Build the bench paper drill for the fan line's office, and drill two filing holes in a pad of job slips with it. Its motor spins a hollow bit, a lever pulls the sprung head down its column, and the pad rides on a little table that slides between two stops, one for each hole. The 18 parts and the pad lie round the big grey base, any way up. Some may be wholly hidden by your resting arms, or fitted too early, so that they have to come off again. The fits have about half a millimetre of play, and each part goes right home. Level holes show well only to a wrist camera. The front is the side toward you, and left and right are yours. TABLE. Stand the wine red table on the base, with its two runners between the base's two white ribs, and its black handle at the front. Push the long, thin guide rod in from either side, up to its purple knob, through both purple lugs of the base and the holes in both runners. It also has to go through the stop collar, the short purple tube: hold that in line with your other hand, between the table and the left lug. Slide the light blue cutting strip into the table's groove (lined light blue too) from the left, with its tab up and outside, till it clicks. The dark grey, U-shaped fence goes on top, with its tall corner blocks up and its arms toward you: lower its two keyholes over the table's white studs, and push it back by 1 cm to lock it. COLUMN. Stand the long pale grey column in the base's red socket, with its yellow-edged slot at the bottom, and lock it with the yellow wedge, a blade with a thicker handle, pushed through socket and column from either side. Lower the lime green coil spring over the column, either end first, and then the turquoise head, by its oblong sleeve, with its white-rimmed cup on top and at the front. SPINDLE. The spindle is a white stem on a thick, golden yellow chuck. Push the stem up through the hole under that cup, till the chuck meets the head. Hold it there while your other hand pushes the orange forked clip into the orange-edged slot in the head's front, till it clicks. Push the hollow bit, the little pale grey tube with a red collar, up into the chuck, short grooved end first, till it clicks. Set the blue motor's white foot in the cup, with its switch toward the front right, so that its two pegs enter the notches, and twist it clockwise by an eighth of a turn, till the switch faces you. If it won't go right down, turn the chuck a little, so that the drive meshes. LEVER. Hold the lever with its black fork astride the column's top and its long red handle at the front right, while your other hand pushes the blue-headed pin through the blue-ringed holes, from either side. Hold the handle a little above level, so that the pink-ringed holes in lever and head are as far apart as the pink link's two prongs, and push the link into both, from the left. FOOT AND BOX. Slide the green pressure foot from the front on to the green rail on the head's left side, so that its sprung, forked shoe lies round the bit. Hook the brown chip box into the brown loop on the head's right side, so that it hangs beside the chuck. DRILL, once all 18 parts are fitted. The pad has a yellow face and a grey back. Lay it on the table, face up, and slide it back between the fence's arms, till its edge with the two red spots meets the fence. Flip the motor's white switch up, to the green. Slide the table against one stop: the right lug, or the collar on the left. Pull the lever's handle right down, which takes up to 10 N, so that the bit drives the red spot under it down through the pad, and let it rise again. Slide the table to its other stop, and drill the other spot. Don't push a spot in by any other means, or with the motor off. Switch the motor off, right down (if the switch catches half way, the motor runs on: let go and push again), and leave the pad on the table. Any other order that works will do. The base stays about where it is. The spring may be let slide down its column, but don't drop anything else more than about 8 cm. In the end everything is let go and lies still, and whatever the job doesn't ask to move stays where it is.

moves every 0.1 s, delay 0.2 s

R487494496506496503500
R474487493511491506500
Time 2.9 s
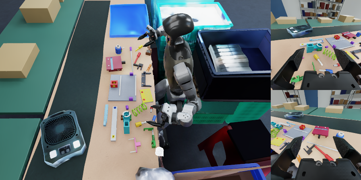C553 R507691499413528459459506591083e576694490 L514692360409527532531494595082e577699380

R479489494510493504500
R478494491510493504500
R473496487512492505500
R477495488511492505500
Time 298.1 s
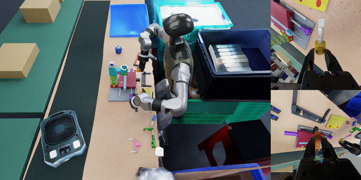C553 R507709449485591462539470413014e529670506 L492719391469587539539548422024e542664352

R496491484497504497490 L495495511507499500490
R496491484497504497490 L495495513508499500490
R496491485497505496490 L494495512508498501490
R497493488498503497490 L495495509506499501490
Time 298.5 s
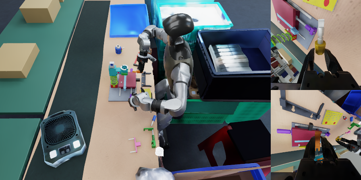C553 R505707444486590460534466412014e525671503 L490717394468584544540554426024e542665352

R498492488501504496490 L494494511507499501490
R498491487503505495490 L494493514510498500490e498511502
R499490485503506494490 L492491517512498500490e497512502
R499491486504507493490e481484485 L492490516512498501490
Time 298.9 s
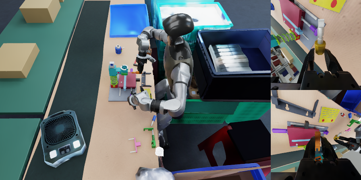C553 R504704440487591461528466410014e520670500 L489716397467580550541560431024e541667352

R499492488503505495490e485481489 L493491512509498501490
R500495493505506495490 L493491513510498501490
R501498495506506494490 L493490514511498500490
R500495495507506495490 L492489516513498500490
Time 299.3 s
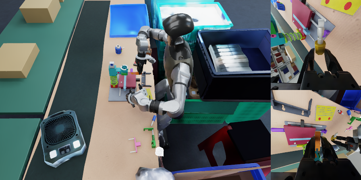C553 R504702436490594467520470407014e514666495 L487714402466574558543567439024e540670353

R500494496508506496490e488480487 L491488516513498501490
R499494498508506497490e490476488 L492487516513498501490
R499496500509506497490 L491486515513498501490
R500498501509507496490 L491485515514498501490
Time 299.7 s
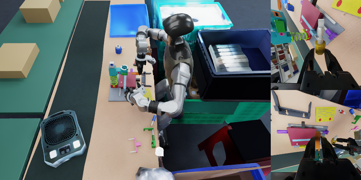C553 R504700435492597477513479403014e510663491 L485711406465566566544574449024e539672354

R499496500508506497490 L492485514513498501490
R496494502508506499490e495480489 L492485514513498500490
R494493502509506499490e496476489 L492484514514498500490
R494494504509506499490 L491483514515498500490
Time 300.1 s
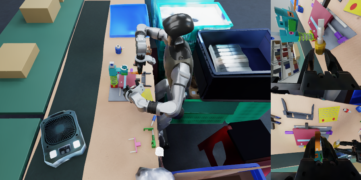C553 R504699436495599489506489401014e508657487 L482708410463557573546580461024e538674355

R496497503508506498490 L492485511513498501490
R497496501504503500490 L492485511512498501490
R497496498e501484495 L492484510513498501490
R498496497e502481497 L493484511513498500490
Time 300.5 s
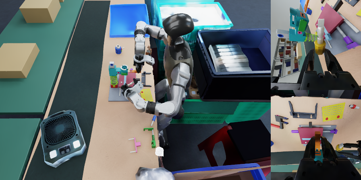C553 R502698438496600499499499400014e507652484 L480704413461547579547584473024e536677356

R499497498 L493484509512498501490
R500499498 L495487507509499501490
R499497497 L495488506509499501490e498509505
R498497496e502484496 L495487507510499501490e498509505
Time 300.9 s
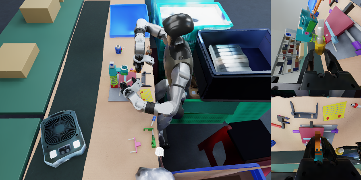C553 R502698438496600500499500400014e507647483 L478701416459538583548586484024e536678357

R499497497e503481496 L495487507510499500490
L495488505508499500490
R501503502 L496488505509499501490
L496488505508499501490
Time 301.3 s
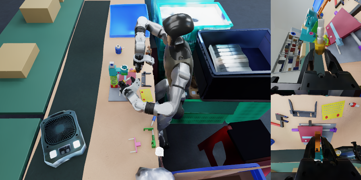C553 R502697437495600499499499400014e508644483 L477699417458531585549587492024e535680359

R498499500e503487497 L496488505508500501490
R499498500e504485497 L498491505506500500490
L498491505506500501490
R501502501 L498490505506500501490
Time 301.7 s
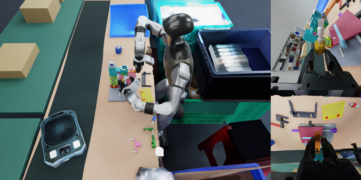C553 R502697437494600499499499400014e508643483 L475697418457526586549587498024e535681359

L497489505507500501490
L497489504508499501490
L496488504508499501490
Re502491497 L497488504508499501490
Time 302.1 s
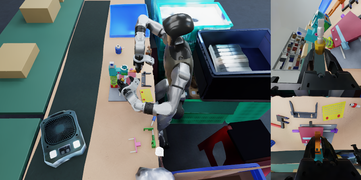C553 R502698438495600499499499400014e509641482 L475695418456522587549587502024e534682360

Re503490497 L497490504508500500490
L497489504508500500490
L497490504507500500490
L499491504505500501490
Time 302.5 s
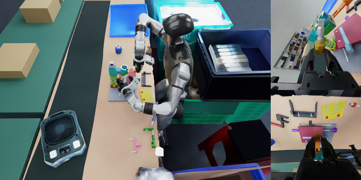C553 R502697438495600499499499400014e509639482 L474694419455516588549587509024e534683360

L499492504504500501490
L500493503503500502490
L500494504
L501494504
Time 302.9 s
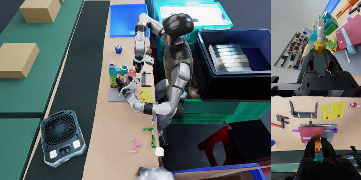C553 R502698438495600499499499400014e509639482 L473693419454515588549586511024e534683361

L501495504
L501496503
L500498501
hold
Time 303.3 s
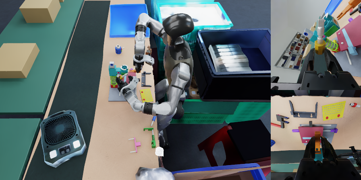C553 R502698438495600499499499400014e510639482 L473692420454513588548587512024e534684361

hold
hold
R500500499500500499490
R500500499501499499490
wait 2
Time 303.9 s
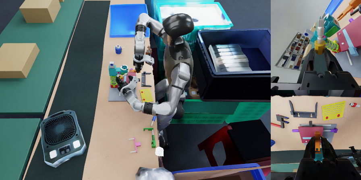C553 R502697437495600499499499400014e509639481 L473691420455512588548587513024e534684361

hold
hold
R499500500
hold
R496500500
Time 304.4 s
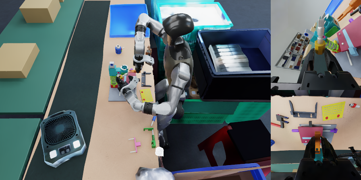C553 R502698437496600499500499400014e509639481 L473691420455512588548587513024e534684361

R495500500
R493500500
R493501501
R495501501
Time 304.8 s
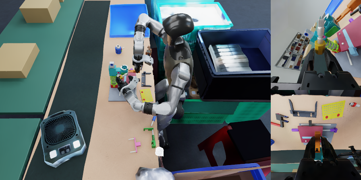C553 R500697437496600499500499400014e509639481 L473691420455512588548587513024e534684361

R494501501e501496498
R493500500e501495497
R494500500
R498500500
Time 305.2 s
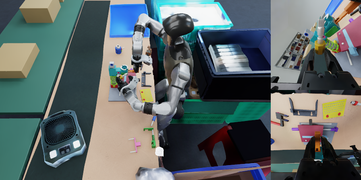C553 R498697437496600500500500400014e509639480 L473691420455512588548587513024e534684361

hold
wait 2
L499503501500501493490
L497506502501501486490
L497512503503501480490
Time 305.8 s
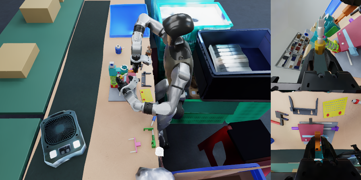C553 R498698437496600500500500400014e509638480 L473691420455513588549587512024e533684361

L499518503503501478490
L500514501502501484490
L501513501501502485490
L503515502501502484490
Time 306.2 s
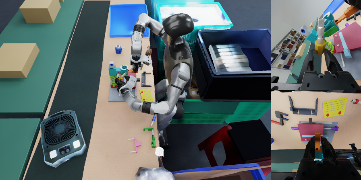C553 R498697437496600500500500400014e509638480 L472695421460520589566574513024e532684362

L502513503502502486490
L504514503502502485490
L504515503502503484490
L504513502501502486490
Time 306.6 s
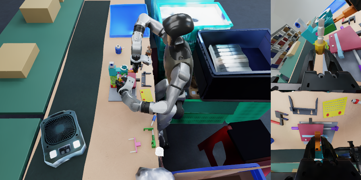C553 R498697437496600500500500400014e509638480 L473699422466524591577562513024e530684364

L505512502501503486490
L506512502501503486490
L506512503502503486490
L506511503502503486490
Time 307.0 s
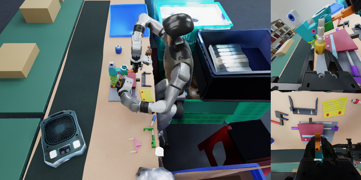C553 R498697437496600500500500400014e509638480 L474703422473528592587549511024e529685365

L506510503501503487490
L506510503501503488490
L506509503501503489490
L506508502502503490490
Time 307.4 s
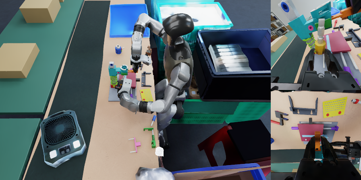C553 R498697437496600500500500400014e509638480 L476706423479529593592537509024e528686366

L506506502501503491490
L506506502501503491490
L506506503501503491490e500505505
L506506503501502492490
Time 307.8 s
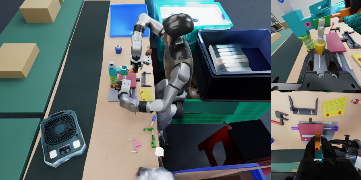C553 R498697437496600500500500400014e509638480 L478709424485530594596526507024e527687368

L504504501501502494490
L504506500500502494490
L504506502500502494490
L504504504501502494490
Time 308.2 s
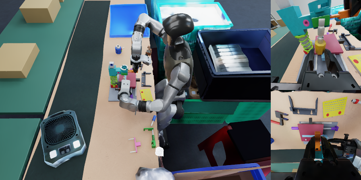C553 R498697437496600500500500400014e509638480 L479710425490529595598518505024e527688369

L505504504501503493490
L506505504501503493490
L506505504501503493490
L506504504501503493490
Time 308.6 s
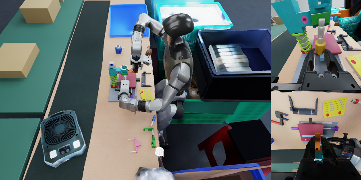C553 R498697437496600500500500400014e509638480 L480711426493529596599512504024e526688370

L504503503501502495490
L503502502500501497490
L503501501
L503501501
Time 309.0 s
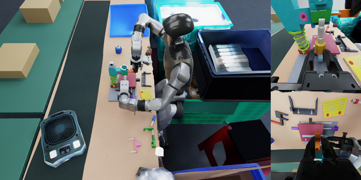C553 R498697437496600500500500400014e509638480 L480712426495528596600507503024e526689371

L503501501
L502501501
hold
hold
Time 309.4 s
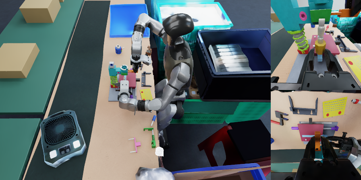C553 R498697437496600500500500400014e509638480 L481712427496528596600506502024e526689371

hold
L500502504
L501504508
L500505509
L500506507
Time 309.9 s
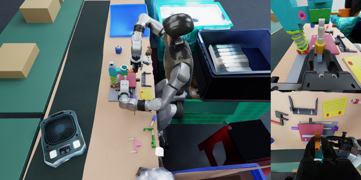C553 R498697437496600500500500400014e509638480 L481713428497527596600506502024e526689372

L500507506
L499507505
L499507505
L499507505
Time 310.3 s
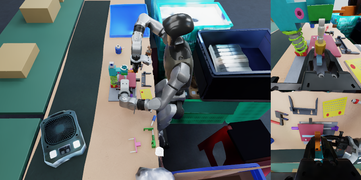C553 R498697437496600500500500400014e509638480 L481714431497527596600505502024e525690373

L500506506
L500506506
L500507506494500500490
L500507505489500500490
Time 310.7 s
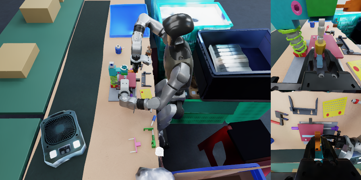C553 R498697437496600500500500400014e509638480 L481716432497527596600505502024e525690374

L501506504490501500490
L502504504495501500490
L501503505
L501501505
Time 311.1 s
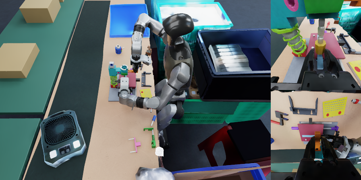C553 R498697437496600500500500400014e509638480 L481717434497536593600505502024e524689374

L500502505
L500501506
L500501506
L500502505
